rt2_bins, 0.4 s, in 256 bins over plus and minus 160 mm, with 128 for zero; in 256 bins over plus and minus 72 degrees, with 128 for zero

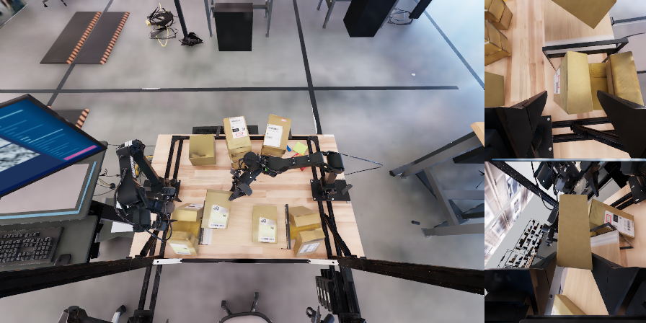R -105 67 277, -68 68 -26, 53 23 -81, 47. L -155 313 220, 0 -49 -87, -99 11 -6, 79. Camera -302 8 1051, 43 1 -90, 0 -100 -1

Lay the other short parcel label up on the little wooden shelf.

0 104 116 113 98 150 131 170 128 128 128 128 128 128 0
